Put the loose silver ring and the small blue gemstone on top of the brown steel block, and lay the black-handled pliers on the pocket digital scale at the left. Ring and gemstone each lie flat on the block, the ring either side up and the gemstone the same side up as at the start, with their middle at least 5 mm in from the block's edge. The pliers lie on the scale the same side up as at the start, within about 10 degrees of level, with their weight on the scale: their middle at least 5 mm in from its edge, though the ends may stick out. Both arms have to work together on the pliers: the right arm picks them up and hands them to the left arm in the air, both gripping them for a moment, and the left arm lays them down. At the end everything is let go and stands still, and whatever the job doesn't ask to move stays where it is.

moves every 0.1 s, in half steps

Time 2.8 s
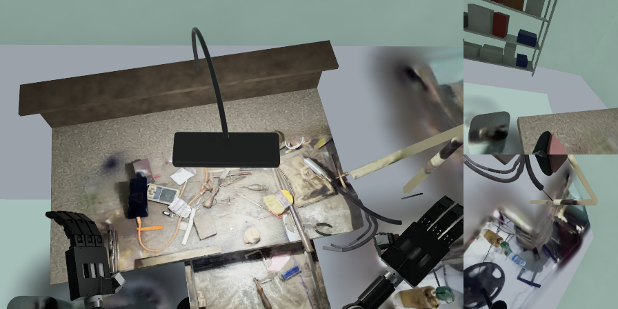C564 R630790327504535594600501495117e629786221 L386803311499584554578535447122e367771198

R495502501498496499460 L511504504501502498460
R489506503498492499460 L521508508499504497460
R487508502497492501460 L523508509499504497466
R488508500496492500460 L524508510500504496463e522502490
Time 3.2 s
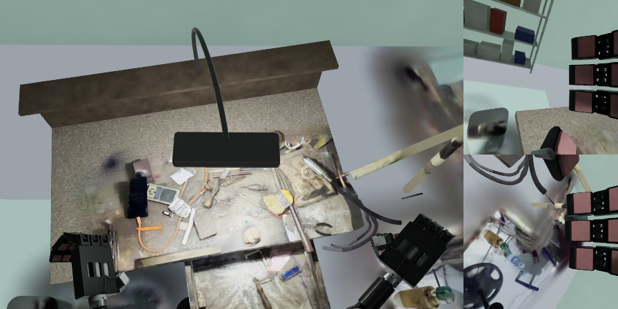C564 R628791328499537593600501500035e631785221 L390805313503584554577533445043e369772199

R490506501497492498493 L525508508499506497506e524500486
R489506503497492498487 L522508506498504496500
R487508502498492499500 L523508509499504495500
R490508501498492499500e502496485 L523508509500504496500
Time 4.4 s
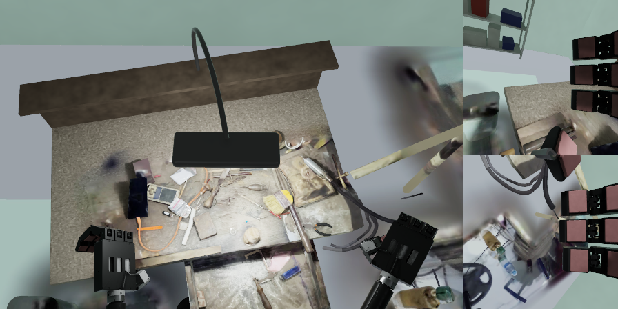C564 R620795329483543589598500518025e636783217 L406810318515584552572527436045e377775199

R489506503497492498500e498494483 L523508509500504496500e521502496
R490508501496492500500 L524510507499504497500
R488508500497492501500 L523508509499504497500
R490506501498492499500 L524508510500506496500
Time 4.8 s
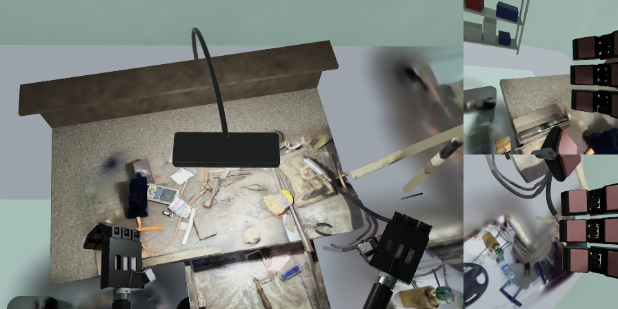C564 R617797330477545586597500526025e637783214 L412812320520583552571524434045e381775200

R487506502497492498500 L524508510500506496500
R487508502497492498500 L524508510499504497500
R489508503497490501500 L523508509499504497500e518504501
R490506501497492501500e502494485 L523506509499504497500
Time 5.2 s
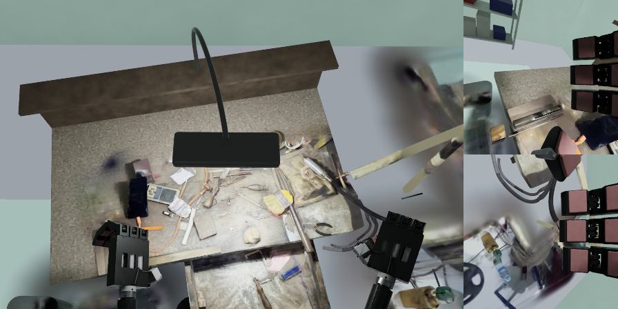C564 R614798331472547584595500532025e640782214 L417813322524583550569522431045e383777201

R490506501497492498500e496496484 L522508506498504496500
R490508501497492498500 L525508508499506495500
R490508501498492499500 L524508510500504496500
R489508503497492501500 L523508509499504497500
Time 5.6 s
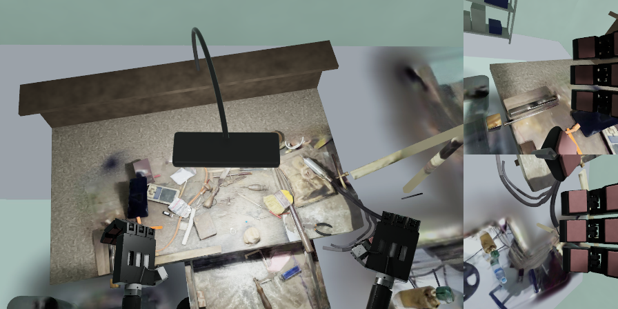C564 R612800331467549581592500538025e641781212 L422815324528583549567520428045e384778203

R489506503496492500500 L524508510499506497500
R489506503497492498500 L524508510500504496500
R489506503498492499500 L524508510500504496500
R490506501498492499500e500496488 L523506509499506497500
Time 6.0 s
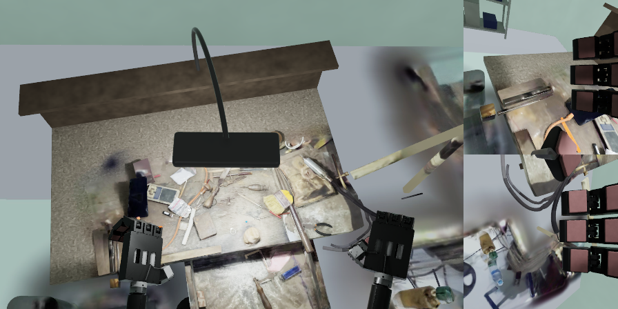C564 R609801332462551577590500544025e643781212 L428817326532582547565518426045e386779205

R490506501497492498500e496496486 L523506509499504497500
R490508501496492500500 L523508509499504497500
R489508503497492501500 L525508508499506497500
R489508503498492499500 L525508508500504496500
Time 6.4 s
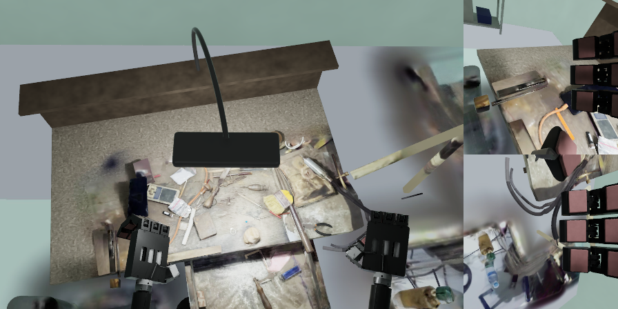C564 R606803332458553573587501550025e644780211 L433818328536581546562516423045e387780207

R487506502497492498500 L524508510500504496500
R488506500496492500500e500496493 L524508510499506497500
R489506503497492501500e501496491 L523508509499506497500
R492508502498492499500 L523508509499504497500
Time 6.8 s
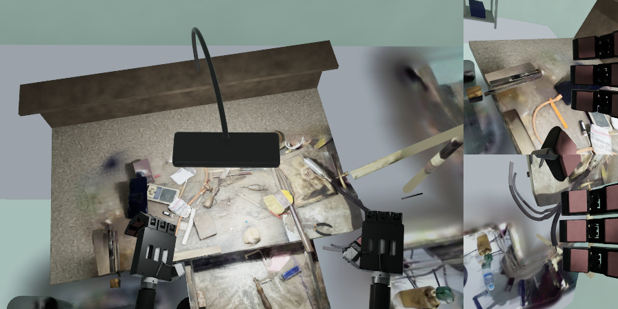C564 R604804332453555569583502555025e645779210 L438820330540580544559514421045e388781210

R492508502498492499500 L523508509500504496500
R489506503497492498500 L524506510500504496500
R489506503497492498500 L524506510499504497500
R489506503497492501500e500498493 L525508508499506497500
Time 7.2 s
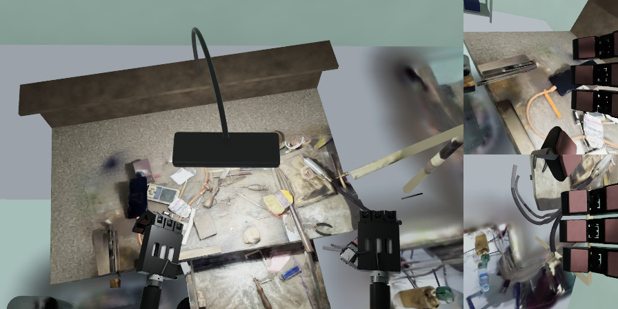C564 R601805333449557565580502560025e647779211 L443822331544579542557512419045e389783213

R489506503497492501500e498498492 L524508510499506497500
R490508501496494500500 L523508509500504496500
R490508501497492498500 L524508510500504496500
R489506503498492499500 L523508509499504497500
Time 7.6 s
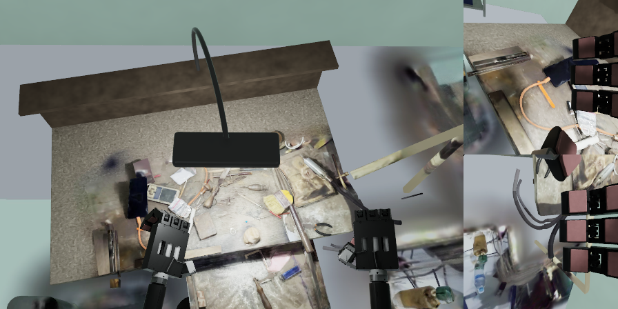C564 R598807333446559560576503565025e648778211 L449824333547578541554510417045e390784216

R489506503498492499500 L523508509499504497500
R489506503497492501500 L524506510499506497500
R490508501496492500500 L524506510500506496500
R489506503497492498500e500498496 L523508509500504496500
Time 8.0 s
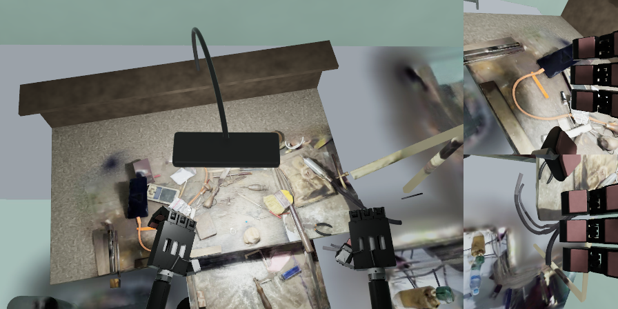C564 R596808334442560555572504570025e650778212 L454825335551577539551508415045e391785219

R489506503498492499500e499498495 L524508510499504497500
R490508501497492501500 L525508508499504497500
R489508503497492498500 L525508508499506497500
R491506504498492499500 L523506509499506497500
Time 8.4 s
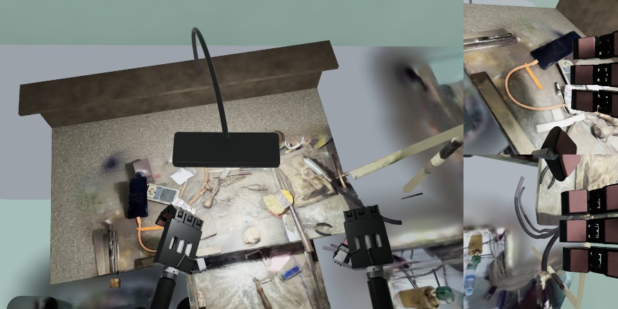C564 R593810335440562550567505574025e651778213 L459827337554576536548507413046e393786222

R489506503497492501500 L523506509500504496500
R490506501497492498500 L524508510500504496500
R489506503498492499500e503500502 L524508510499504497500
R489508503497492501500e501500503 L524508510499504497500
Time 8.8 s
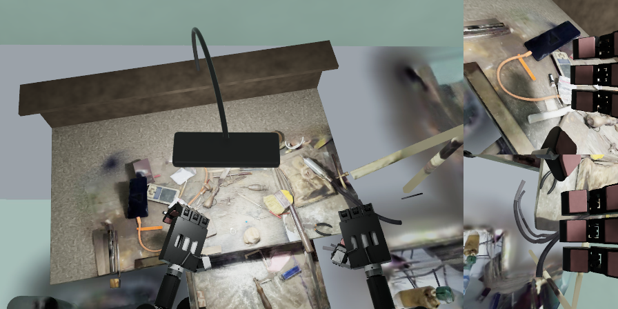C564 R590811335437563545562507578025e653778215 L465829339558574534546505411046e394786226

R489508503496492500500 L524508510499506497500
R491506504497492498500 L524506510499506497500
R489506503498492499500 L524508510500504496500
R489506503497492501500 L523508509500504496500
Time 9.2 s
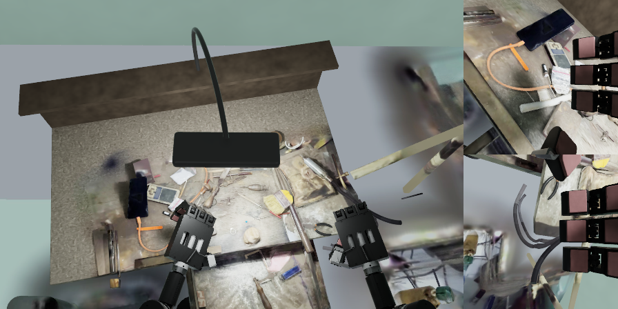C564 R588812335435564540558508581025e655778218 L469831341561573532543504410046e395787229

R489506503496492500500 L523506509499506497500
R489506503498492499500e507500511 L524506510
R489506503498492499500e505500507 L524508510499504497500
R490508501496492500500 L525508508500506496500
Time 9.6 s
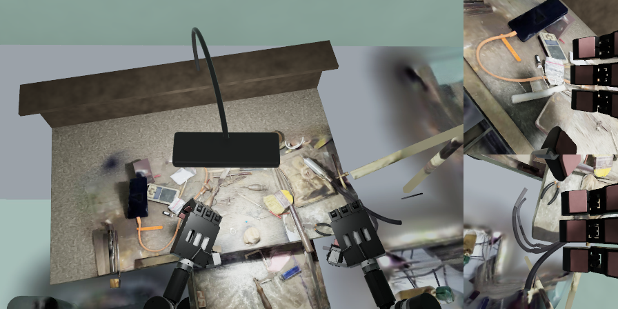C564 R585814336432566533552510585025e658777222 L475832343564571529539502408046e397788234

R489506503497492501500 L523506509500506496500
R489506503498492499500 L524506510
R489508503497492498500 L524508510499504497500
R489506503497492498500 L524508510500506496500
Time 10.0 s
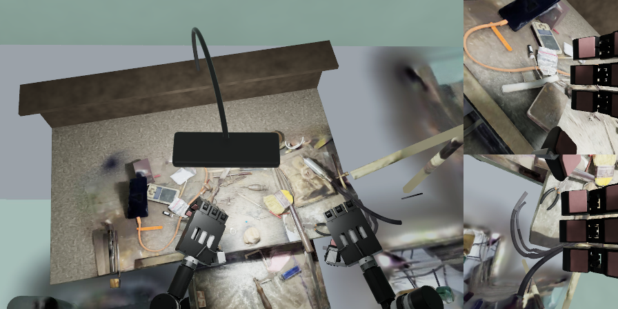C564 R582816336431567528546512588025e662777227 L481834345568569526535500406046e398788238

R491506504498492499500 L522506510
R488506505497492501500e508498514 L523506509501504498500
R489506503496492500500 L525508508500506496500
R489506503498492499500 L524508510499506497500
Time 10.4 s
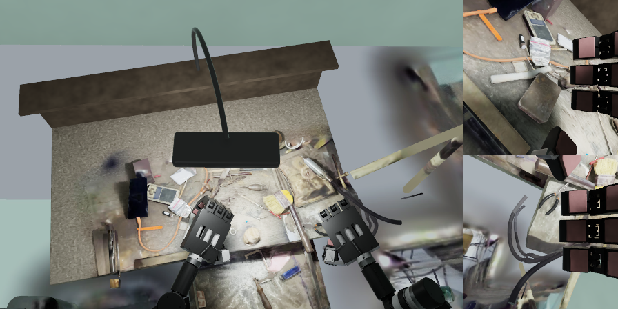C564 R580817337430567522542514590025e664776231 L485836346570567524532500405046e399789243

R489506503498492499500 L524506510499506497500
R489508503496492500500 L524506510
R490508506498490499500 L524508510499504497500e519498511
R491506504498492499500 L523506509500506496500
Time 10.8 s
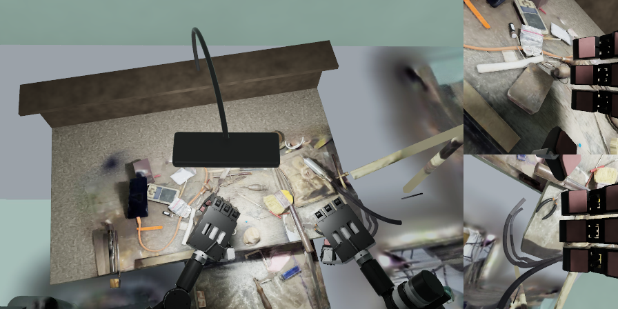C564 R577818338429568516535515592025e667775237 L491837348573566521529498404046e401788247

R486508504497490498500 L510504506
R478512506494484499500
R478512506494484499500 Le511500485
R481510509497484498500e515488550 Le512500484
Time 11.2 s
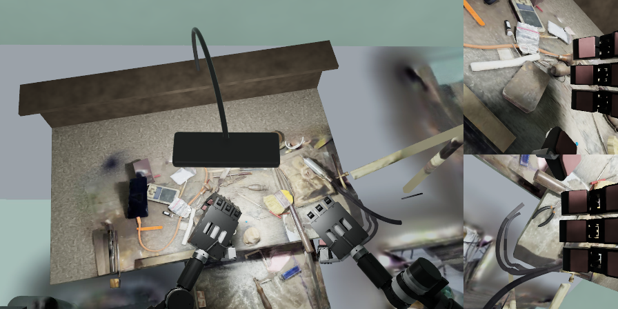C564 R572821338428570504524519595025e671772248 L492838349573565520527499404046e403788247

R488506505498490499500
R488506505497494501500
R481512505496490500500
R479512508497488498500
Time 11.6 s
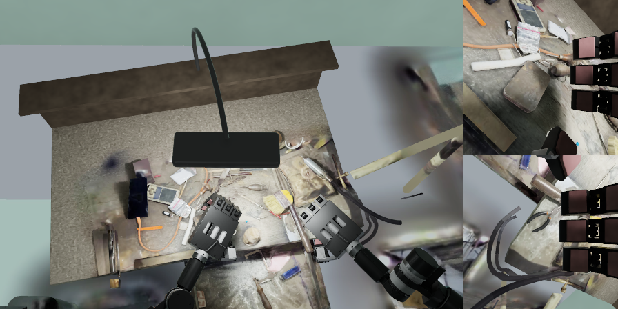C564 R569823339428570497517521596025e673771256 L492838349573565520527499404046e403788247

R477512507496486500500
R477512507496486500500
R488506509498492499500 Le510500487
R485508505e487508502 Le510500487
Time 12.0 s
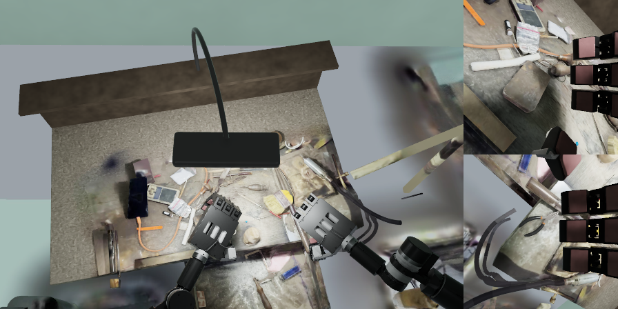C564 R564825341429570490509523597025e673768265 L492838349573565520527499404046e404788245

R480512507501498503500e481516493
R475512506499498506500
R477514507500498504500
R477514507
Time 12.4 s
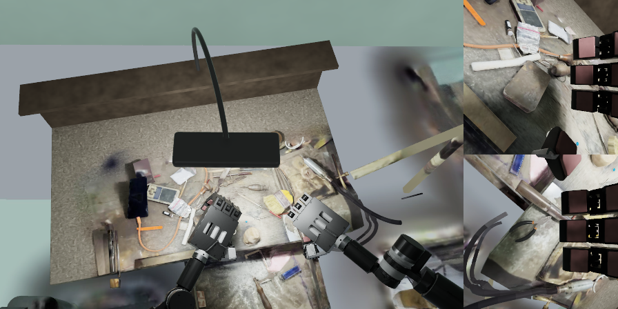C564 R559828342427568489507523597025e669771265 L492838349573565520527499404046e404788245

R478514506500498504500
R477512507500496504500
R483512506
R482510508502500504500
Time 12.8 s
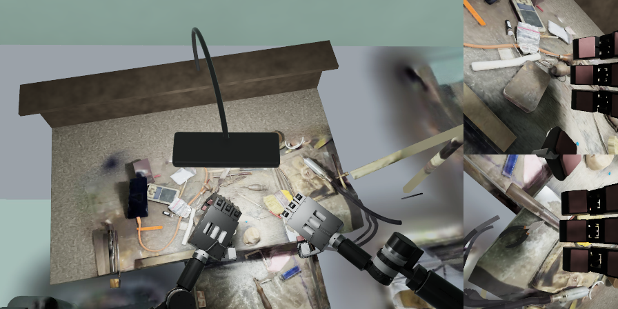C564 R555830344426566488505523597025e665773266 L492838349573565520527499404046e404788245

R479512508503502506500
R477514507500504507500
R477512507501504505500
R477512507501504505500
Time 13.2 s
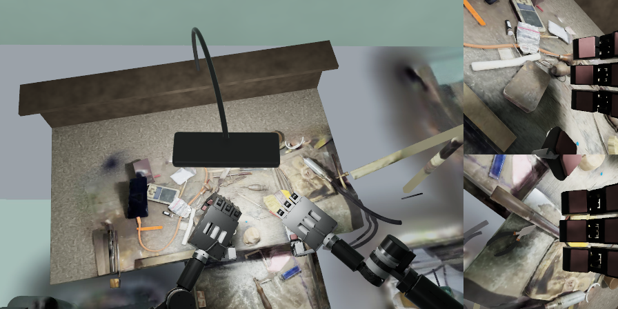C564 R550833346423563491506521597025e658778262 L492838349573565520527499404046e404788245

R477514507501502505500
R477514507501502505500
R480510507501504505500 Le508500491
R483510506501504505500 Le508500491
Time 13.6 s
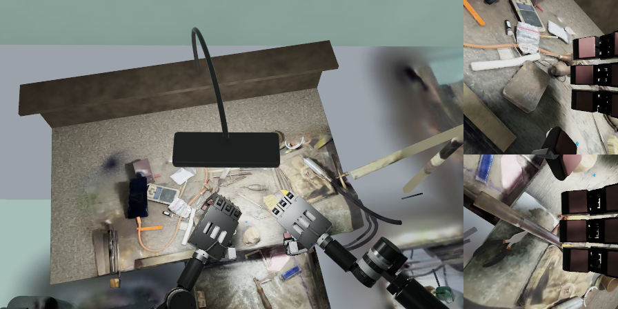C564 R545835348420560494508520598025e651781259 L492838349573565520527499404046e405788244

R485510505
R486508504501502503500
R485506505502502504500
R488508505501502505500
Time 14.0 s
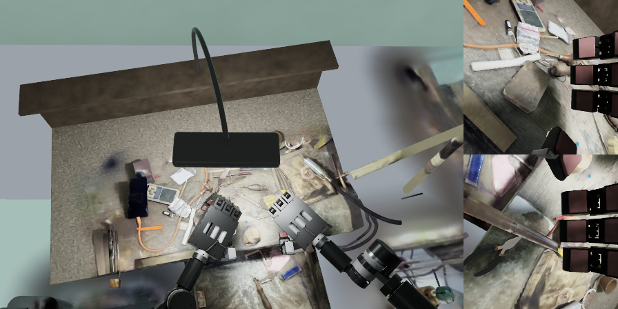C564 R542837349418557496508519598025e646783257 L492838349573565520527499404046e405788244

R491508504
R491506504501502503500
R491504504
R492506502
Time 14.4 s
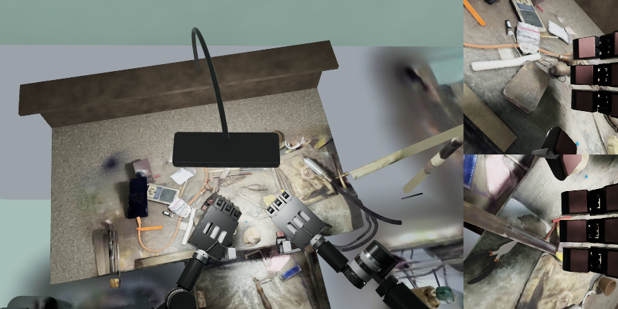C564 R540838350417556497509519598025e643784255 L492838349573565520527499404046e405788244

R494504503501502503500
R494504503
R495504501
R495502501
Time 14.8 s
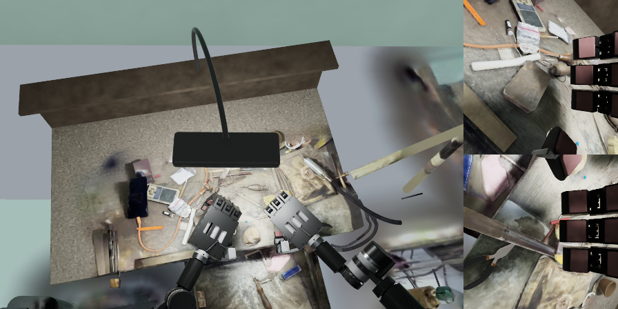C564 R539839350416555498509519598025e640785255 L492838349573565520527499404046e405788244

R496502502502502501500
R496502502
R496504500
R496502502
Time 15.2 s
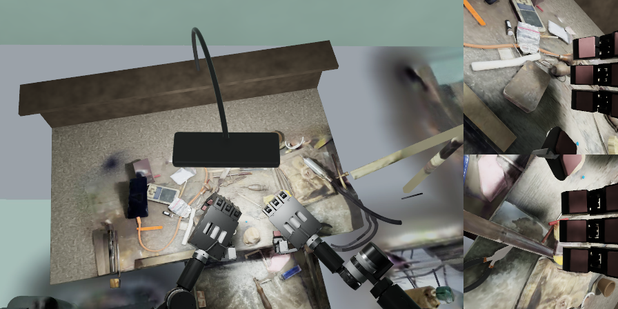C564 R538839350416554499510518598025e639786254 L492838349573565520527499404046e405788244

R496502502501500503500
R497502501
R497504501
R496504502
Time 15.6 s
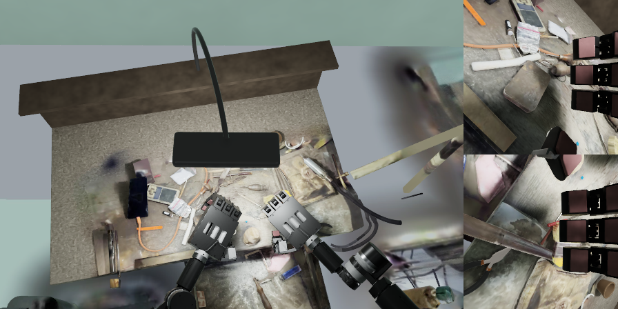C564 R537840351415553499510518598025e637786254 L492838349573565520527499404046e405788244

R496502502499502502500
R496502502
R497502501
hold
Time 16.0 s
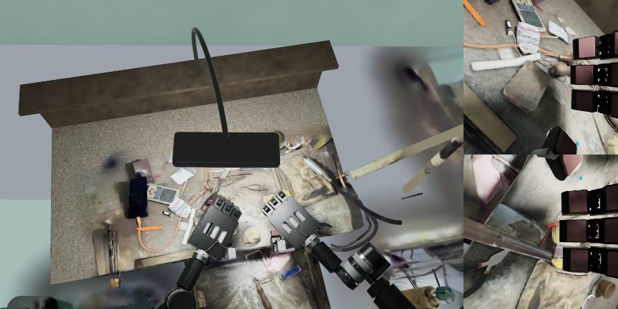C564 R536840351415553499511518598025e636786253 L492838349573565520527499404046e405788244

hold
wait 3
R512502500504502498539 L504504500
R523502500504504493539 L508510502500502500500
R527502497501506494511 L510512503
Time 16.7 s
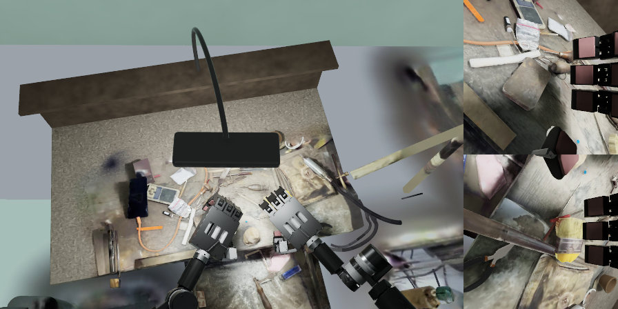C564 R540841351417555502513516598064e637786251 L493839349574565519527499404046e406788245

R527500497504504493500 L509512505500504500500
R525500496502504492500 L509512505
R527500497502504492500 L509512505499502502500
R527500497503504495500 L511512504500504500500
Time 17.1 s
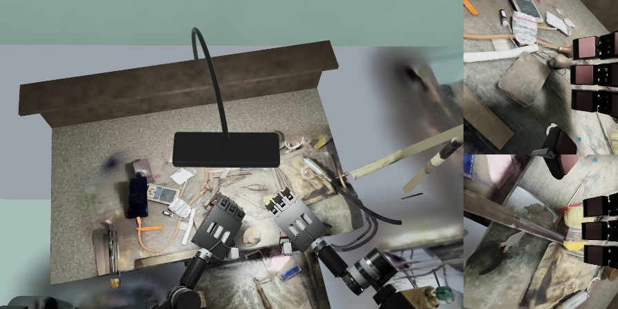C564 R545841351420560506517513598063e638786247 L496842350574565517524498403046e406788249

R523500497503504495500 L509510505
R523502497501504494500 L505510503e514498499
R527502497501504494500 L508512502501502503500e516498496
R527500497504504493500 L508514502
